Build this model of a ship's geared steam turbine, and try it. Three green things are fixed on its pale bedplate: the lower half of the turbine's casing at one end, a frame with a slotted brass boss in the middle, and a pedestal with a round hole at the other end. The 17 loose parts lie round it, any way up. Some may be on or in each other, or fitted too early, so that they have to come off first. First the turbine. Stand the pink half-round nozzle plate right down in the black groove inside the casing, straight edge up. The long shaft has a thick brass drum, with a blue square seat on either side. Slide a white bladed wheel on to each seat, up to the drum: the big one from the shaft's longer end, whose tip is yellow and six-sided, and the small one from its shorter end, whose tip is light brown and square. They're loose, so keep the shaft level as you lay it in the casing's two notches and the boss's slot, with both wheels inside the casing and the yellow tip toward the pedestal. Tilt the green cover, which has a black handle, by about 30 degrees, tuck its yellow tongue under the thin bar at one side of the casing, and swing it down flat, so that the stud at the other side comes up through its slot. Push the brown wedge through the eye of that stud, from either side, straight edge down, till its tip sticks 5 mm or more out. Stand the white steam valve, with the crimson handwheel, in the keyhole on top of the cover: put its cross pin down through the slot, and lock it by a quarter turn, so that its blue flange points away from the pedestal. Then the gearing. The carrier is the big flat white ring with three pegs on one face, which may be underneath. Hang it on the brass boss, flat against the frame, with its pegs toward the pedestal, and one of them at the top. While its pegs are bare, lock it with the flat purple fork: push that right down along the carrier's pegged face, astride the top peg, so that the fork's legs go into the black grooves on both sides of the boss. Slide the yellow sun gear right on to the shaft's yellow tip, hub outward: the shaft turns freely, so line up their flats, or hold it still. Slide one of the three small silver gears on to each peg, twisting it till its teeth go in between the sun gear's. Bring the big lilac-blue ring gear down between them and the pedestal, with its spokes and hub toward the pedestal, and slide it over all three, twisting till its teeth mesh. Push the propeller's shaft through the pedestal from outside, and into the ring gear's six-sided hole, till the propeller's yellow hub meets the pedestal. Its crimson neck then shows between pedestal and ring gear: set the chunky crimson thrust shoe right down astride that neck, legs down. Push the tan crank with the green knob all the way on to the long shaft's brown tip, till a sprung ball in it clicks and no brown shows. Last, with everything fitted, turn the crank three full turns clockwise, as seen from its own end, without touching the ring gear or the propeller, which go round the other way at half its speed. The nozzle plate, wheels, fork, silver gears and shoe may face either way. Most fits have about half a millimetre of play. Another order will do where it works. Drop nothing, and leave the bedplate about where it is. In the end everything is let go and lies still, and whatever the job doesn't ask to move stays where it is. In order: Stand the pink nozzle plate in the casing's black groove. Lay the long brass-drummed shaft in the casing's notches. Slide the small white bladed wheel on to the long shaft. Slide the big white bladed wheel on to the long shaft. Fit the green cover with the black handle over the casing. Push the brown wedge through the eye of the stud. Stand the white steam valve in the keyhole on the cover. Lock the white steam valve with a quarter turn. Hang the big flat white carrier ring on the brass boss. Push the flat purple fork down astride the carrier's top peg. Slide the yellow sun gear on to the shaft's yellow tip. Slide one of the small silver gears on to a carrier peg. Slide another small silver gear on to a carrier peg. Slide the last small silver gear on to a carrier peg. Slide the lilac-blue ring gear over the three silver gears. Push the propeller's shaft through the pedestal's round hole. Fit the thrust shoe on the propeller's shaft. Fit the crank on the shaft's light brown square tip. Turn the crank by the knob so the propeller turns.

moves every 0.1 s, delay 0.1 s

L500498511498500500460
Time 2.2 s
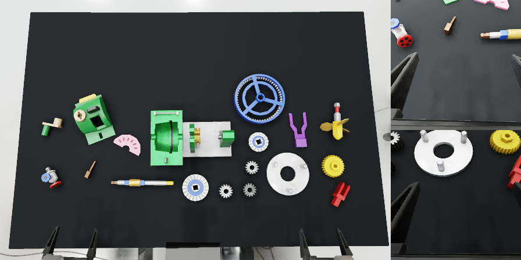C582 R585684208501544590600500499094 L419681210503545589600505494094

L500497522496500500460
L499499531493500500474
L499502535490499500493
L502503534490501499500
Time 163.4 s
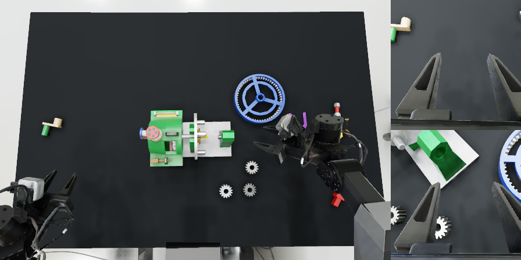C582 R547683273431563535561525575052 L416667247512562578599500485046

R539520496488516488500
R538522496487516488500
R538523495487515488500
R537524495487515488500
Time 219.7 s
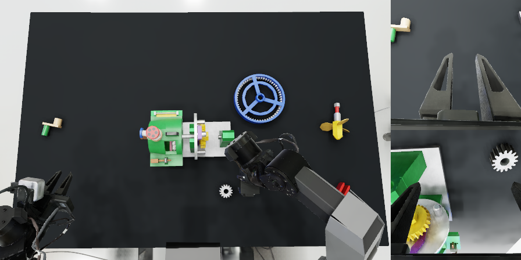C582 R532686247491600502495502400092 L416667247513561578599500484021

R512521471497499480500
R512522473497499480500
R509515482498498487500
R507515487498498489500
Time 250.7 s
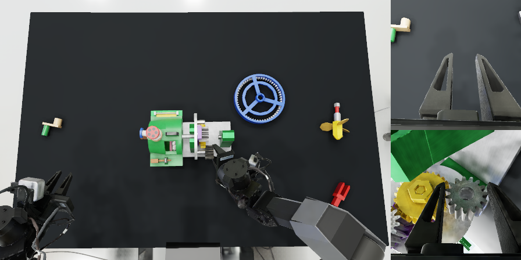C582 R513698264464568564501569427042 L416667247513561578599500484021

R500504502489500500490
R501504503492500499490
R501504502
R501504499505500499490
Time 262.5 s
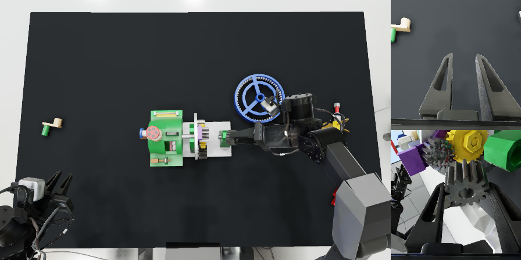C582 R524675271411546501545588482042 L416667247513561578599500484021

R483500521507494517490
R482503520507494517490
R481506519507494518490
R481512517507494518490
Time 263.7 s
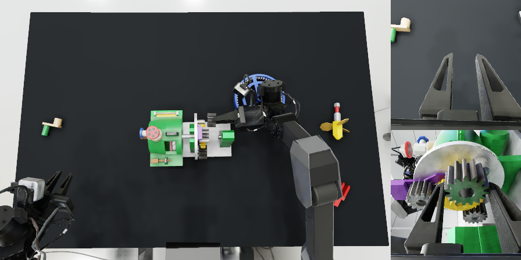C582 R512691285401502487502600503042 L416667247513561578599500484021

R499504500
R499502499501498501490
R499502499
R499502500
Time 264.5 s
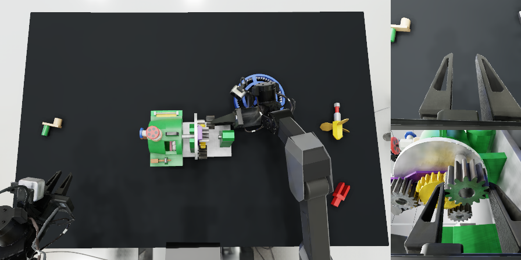C582 R511696284401502484502600504042 L416667247513561578599500484021

R500496500
R500495501
R500494501
R499496500
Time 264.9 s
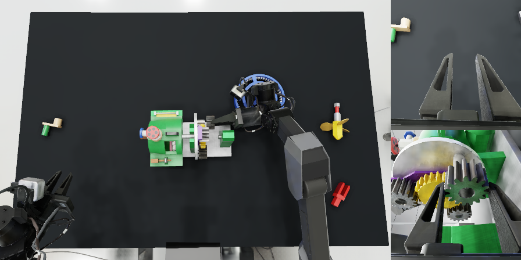C582 R511697284401502484502600503042 L416667247513561578599500484021

R499498500
R499498500
R500498500
hold
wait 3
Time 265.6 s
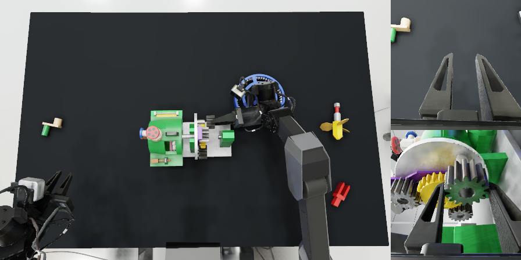C582 R511696284401502484501600504042 L416667247513561578599500484021

hold
R498498499501500501490
R496496498503500501490
R495496498
R495499499
R495501499
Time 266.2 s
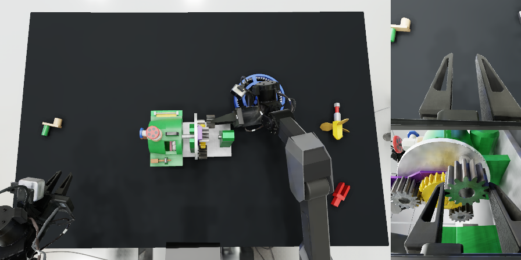C582 R511695285401501484500600507042 L416667247513561578599500484021

R496503498
R497502498502500500490
R497501497504499500490
R496499498501499500490
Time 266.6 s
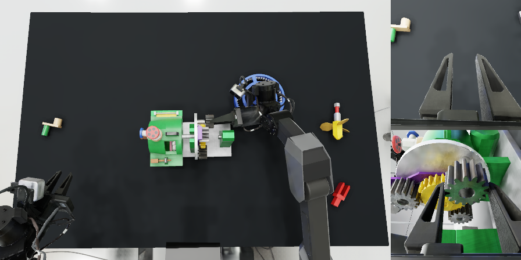C582 R511695284401501484500600509042 L416667247513561578599500484021

R496498501496500500490
R497501501494500500490
R497502500495499500490
R496502498499499500490
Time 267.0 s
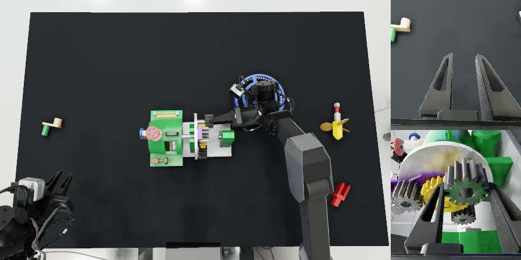C582 R510695285401501484500600504042 L416667247513561578599500484021

R495503498504500500490
R493503498503500500490
R491501498
R489502497
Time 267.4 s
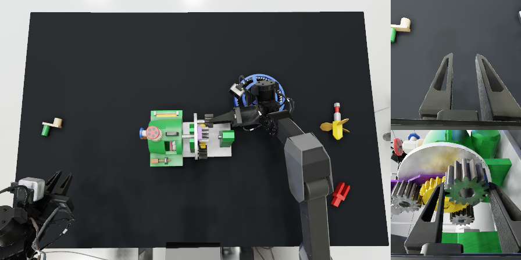C582 R510695285401501485500600506042 L416667247513561578599500484021

R487501496500498500490
R500500500500500500490
hold
hold
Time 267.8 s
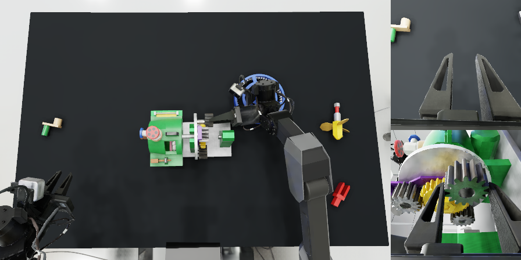C582 R510695285401501485500600505042 L416667247513561578599500484021

hold
hold
R499503498
R499505496499499500490
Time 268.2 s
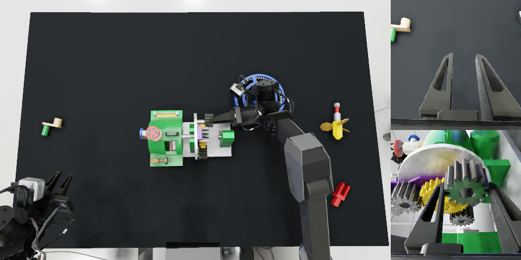C582 R510695285401501485500600506042 L416667247513561578599500484021

R499505496499498500490
R499504496
R498501498
R498498499500500499490
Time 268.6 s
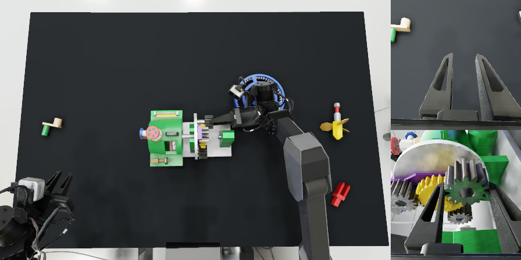C582 R510696284401501484500600505042 L416667247513561578599500484021

R498499500496499499490
R497501500492499500490
R497504500494499501490
R498506499
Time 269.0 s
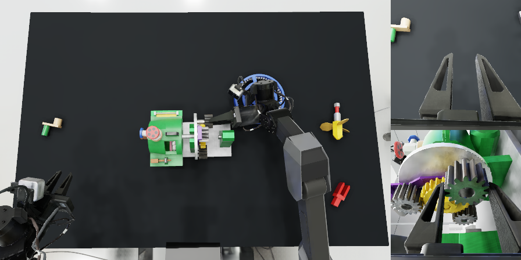C582 R510695285401501483501600499042 L416667247513561578599500484021

R498505498504500500490
R498504498508500499490
R498503497509500499490
R498502497508500499490
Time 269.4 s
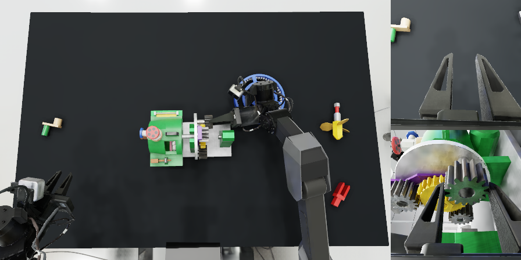C582 R510696284401501483500600506042 L416667247513561578599500484021

R497501497505500500490
R497499498
R497500499495499500490
R497501500491499500490
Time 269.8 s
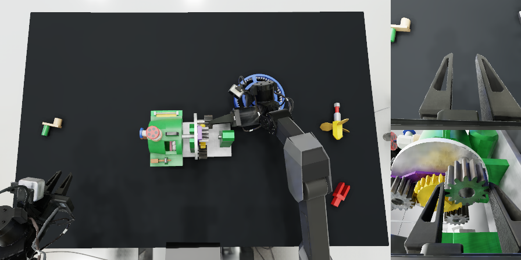C582 R510696284401503484501599512042 L416667247513561578599500484021

R497503499493499501490
R498505498
R496503499500500500490
R495501500
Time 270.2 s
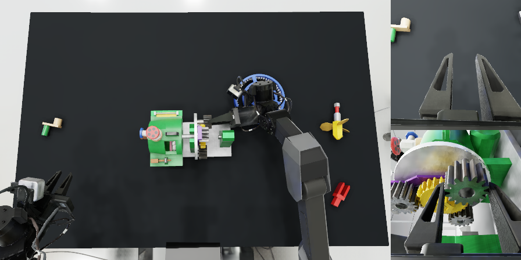C582 R509696284401501483500600506042 L416667247513561578599500484021

R493501499
R493502499
R494502499
R495502499
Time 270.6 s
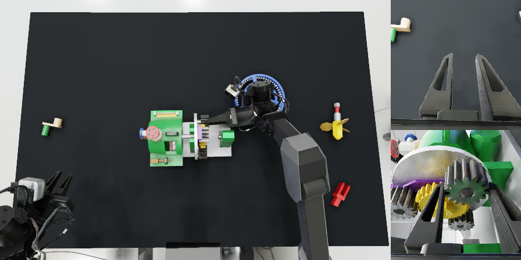C582 R507696284401501484500600506042 L416667247513561578599500484021

R496502500
R496502500
R497502499
R498503499
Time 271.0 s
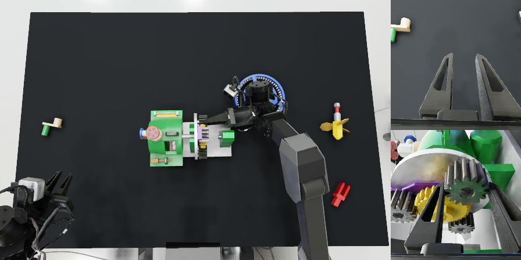C582 R505696284401501484501600506042 L416667247513561578599500484021

R499502499
R500502499
R500502499
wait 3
R499503500500500499522
R498504500500500499522
R498503500499500499519
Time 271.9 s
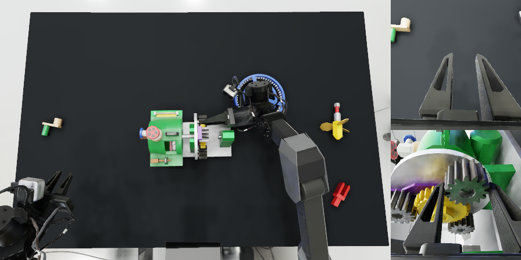C582 R505695284401502483501600506051 L416667247513561578599500484021

R500503500
R508503501
R515503502
R519494504500502500500
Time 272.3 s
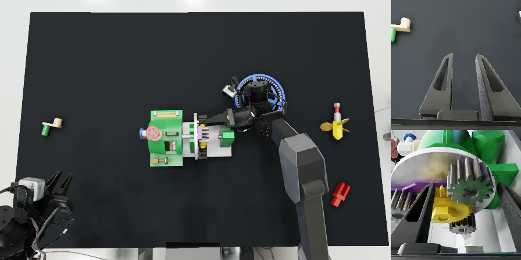C582 R505695284402502482501600507062 L416667247513561578599500484021

R520488505498504500500
R516473505499507499500
R512458506502509499500
R511462505507508495500
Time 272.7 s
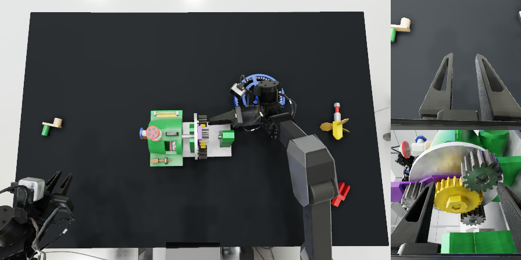C582 R510689285401501488501600503062 L416667247513561578599500484021

R512474505510506490500
R516488506508506485500
R519496507507507483500
R522501508507507483500
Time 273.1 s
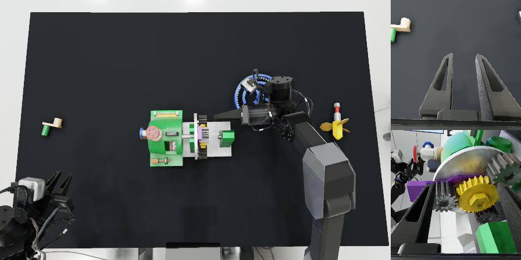C582 R513681286401514496513598513062 L416667247513561578599500484021

R523501508509507483500
R524504508509507483500
R524506507508506483500
R525507508508506483500
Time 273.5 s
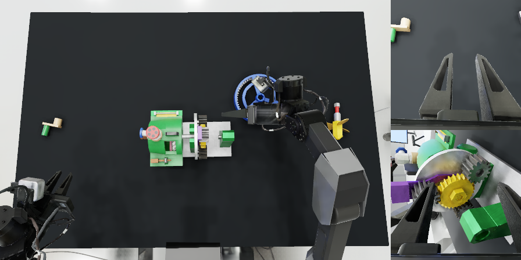C582 R522682289409539509540588524062 L416667247513561578599500484021

R525508509509507483500
R526508509509507483500
R526508507509507484500
R526509508509507483500
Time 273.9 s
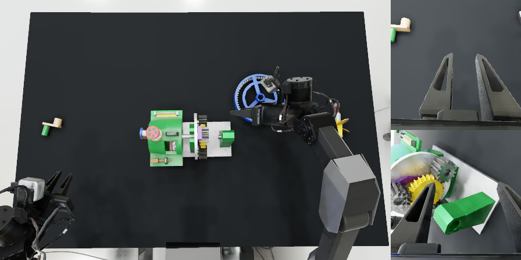C582 R531686292421558522562573529062 L416667247513561578599500484021

R525510508509506483500
R523509508509506484500
R521510507508506484500
R521511506508506483500
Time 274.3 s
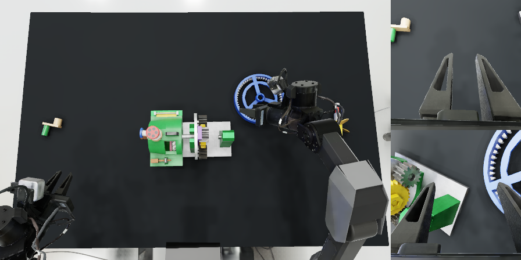C582 R538689295436569535577555532062 L416667247513561578599500484021

R521511507509506483500
R520512507509505484500
R518513507508505484500
R511509504504503490500
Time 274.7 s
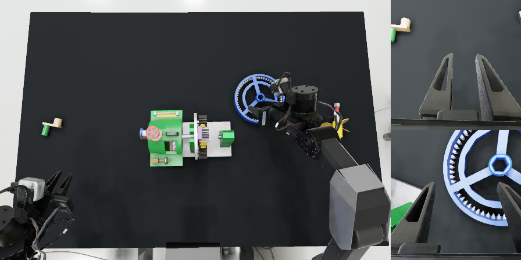C582 R547694298458576549590531530062 L416667247513561578599500484021

R507509503503503492500
R508510505505503490500
R507512504504503490500
R505510502502502494500
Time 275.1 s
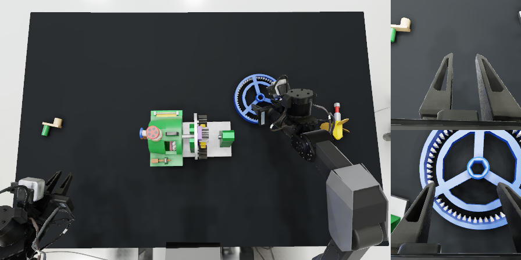C582 R552697301474577558596513526062 L416667247513561578599500484021

R503509503502501495500
R503510504502502495500
R501511504501502495500
R501511503501501496500
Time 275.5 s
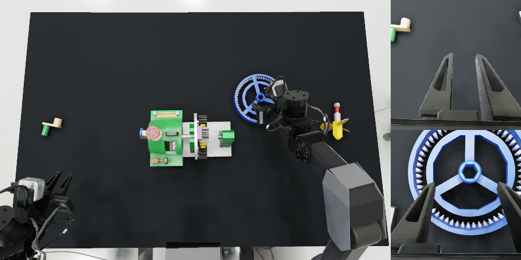C582 R553699303481577561597505524062 L416667247513561578599500484021

R501511504501501496500
R502508503501501497500
R501506501
R501504499
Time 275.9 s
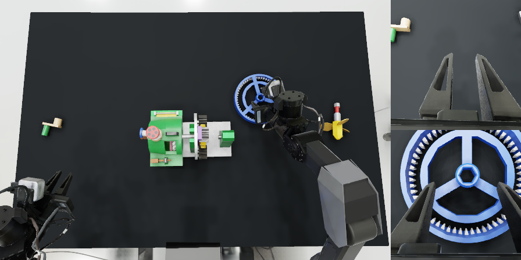C582 R553701304484576563597501523062 L416667247513561578599500484021

R501503499
R501503500
R501502500
hold
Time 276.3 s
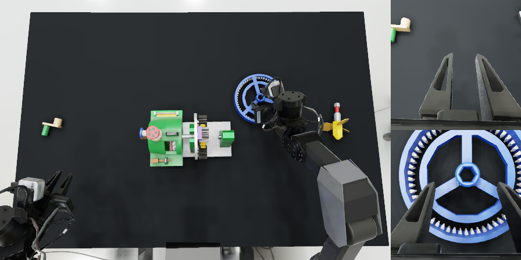C582 R553701304484576563597501523062 L416667247513561578599500484021

hold
hold
R501502503500500500484
R501504505500500500484
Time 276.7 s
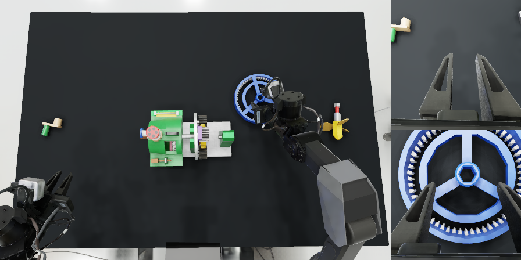C582 R553702304485576563597501523059 L416667247513561578599500484021

R501505506500501500491
R501504506
R501504506
R501505506
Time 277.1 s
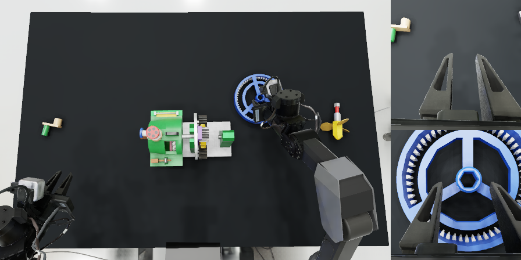C582 R553703306485576563597501523047 L416667247513561578599500484021

R501506505
R501505504
R501505505
R501505506
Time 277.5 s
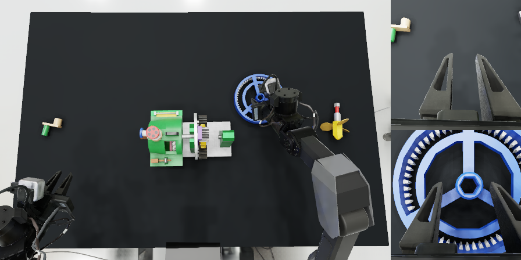C582 R553705307485576563597500523047 L416667247513561578599500484021

R502506506
R502505504
R502503502
R502500501
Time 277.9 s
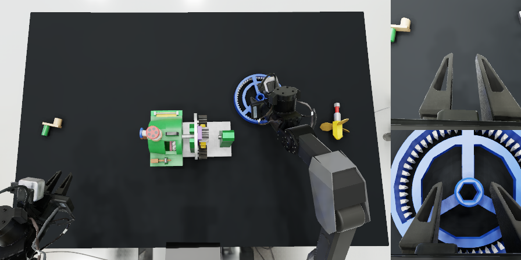C582 R552707309485576563597500523047 L416667247513561578599500484021

R502500501
R502499501
R502499501
hold
hold
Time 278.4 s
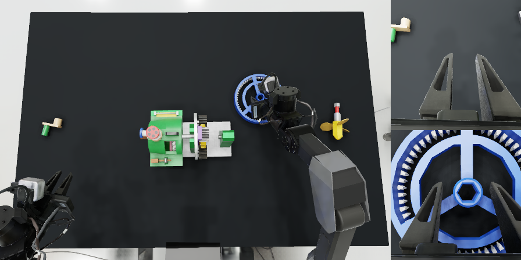C582 R553707309485576563597500523047 L416667247513561578599500484021

hold
R500500500500500500460
R500500500500500500460
R500500500500500500467
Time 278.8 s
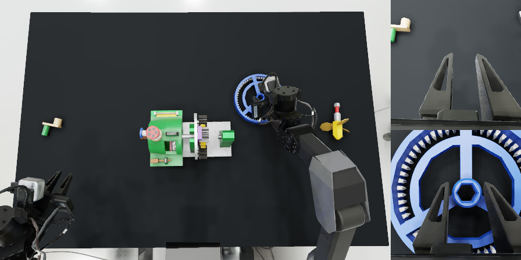C582 R553707309485576563597500523031 L416667247513561578599500484021

R500500500500500500474
R500500500500500500474
R500500500500500500474
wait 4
R499486500 L510497504499502494519
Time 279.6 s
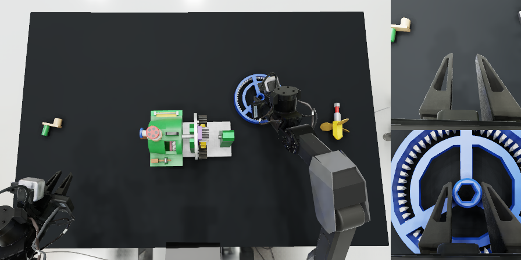C582 R553707309485576563597500523028 L416667247513561578599500484021

R498473500 L521494507498504488519
R494466497503504504490 L531490511498506488510
R492460497507507509490 L536489512498506489500
R489461494507507510490 L537489512499507490500
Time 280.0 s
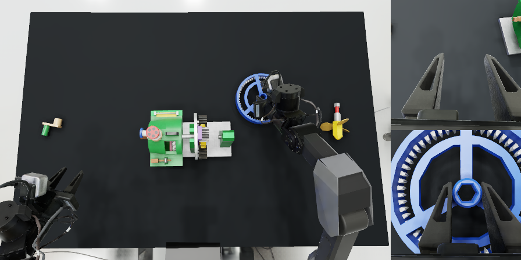C582 R553701308486576563598503519028 L424664250523561576597487481040

R489464490506507509490 L538489511499507490500
R487465487506507509490 L538490511498506491500
R486463486506507510490 L540489511498506491500
R489471491505504507490 L529494508499505493500
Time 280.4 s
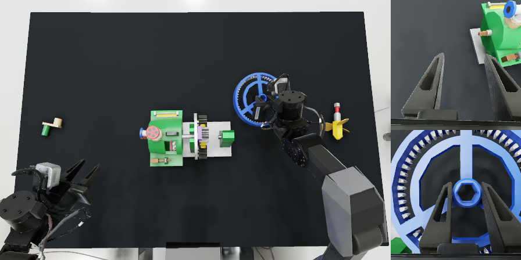C582 R550691304484571569599514508028 L437659254534558574594475476040

R489472490505504507490 L528494508499505493500
R488471487505506509490 L530492511499503493500
R485466484506506510490 L538488513500505492500
R489471490505504507490 L529492509499504494500
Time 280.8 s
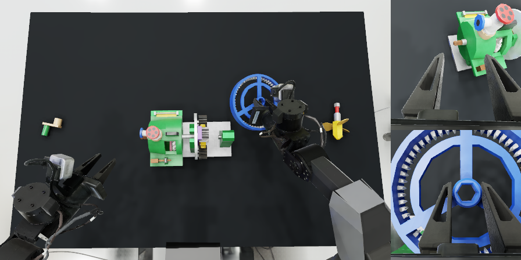C582 R546682299483566573597524500028 L448656257543555572590466472040

R489471489505505507490 L528494509499504494500
R488471486505507509490 L531492511499504493500
R484466483506506511490 L537491512499504492500
R489473489505504508490 L527495509499503495500
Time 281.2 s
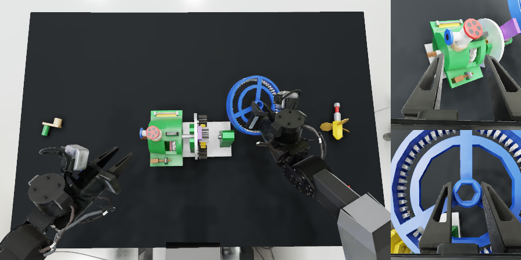C582 R543673294484561577594533493028 L459652261552550569584457468040

R489473489505504507490 L528495509499503495500
R489473486505506509490 L531492511499503493500
R485468483505506511490 L538490512499504492500
R490474489505504508490 L527496509499503495500
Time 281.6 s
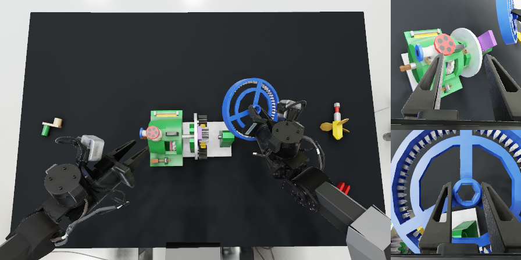C582 R539665290485556581589543487028 L470648264559546566579450465040

R490476490505504508490 L527496509499503495500
R490477488504507509490 L532493510498504493500
R487474485505506510490 L538490512499505492500
R490479490504503508490 L529496508499504494500
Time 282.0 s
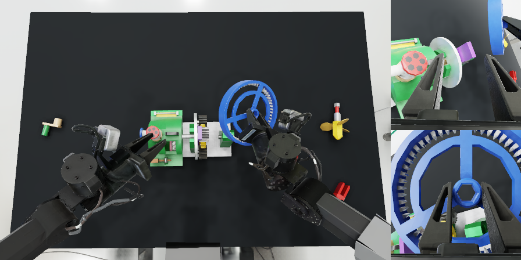C582 R536658286488551585584552481028 L480645268565541564573443462040

R493483492504504507490 L529497508498504494500
R495485492504506508490 L533494509498504493500
R492483491504506510490 L539491512499505491500
R494487493503504507490 L529498507499504494500
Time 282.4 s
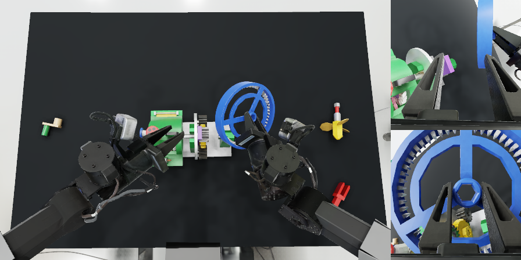C582 R534653283489547588578559478028 L490642271570536561567437461040

R496491497502501504490 L525500507499503495500
R499495498 L525498507499504495500
R500495499 L525496508499504494500
R500495499 L521499506498503495500
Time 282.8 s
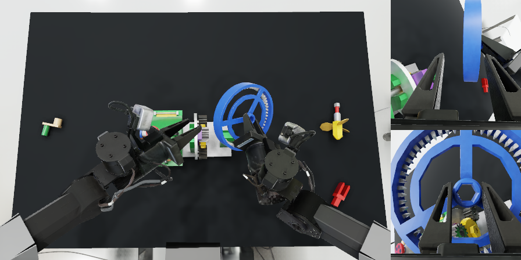C582 R532651282490545589574563477028 L500639275577530557559431458040

R500495499 L516500504499502497500
R500496500 L513501504500502497500
R500498500 L511501505500502497500
L510502505
